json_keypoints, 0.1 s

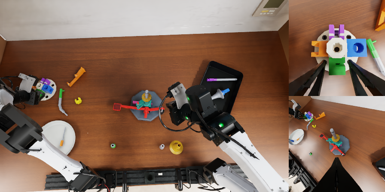R 254 -74 220, 48 50 -72, 55 -81 -19, 0. L 409 546 29, 47 -16 -87, -32 -95 0, 55. Camera 30 31 903, 37 -2 -93, -5 -100 0
{"right": {"points": [196.5, -133.8, 306.3, 248.9, -65.9, 221.7, 259.9, -82.2, 217.9]}, "left": {"points": [352.0, 565.1, 132.8, 396.7, 509.9, 29.0, 420.9, 581.2, 28.8]}}

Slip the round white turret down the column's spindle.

{"right": {"points": [196.5, -133.8, 306.2, 248.9, -65.9, 221.7, 260.0, -82.1, 217.9]}, "left": {"points": [351.8, 565.1, 132.7, 397.1, 511.6, 28.8, 420.1, 579.7, 28.7]}}
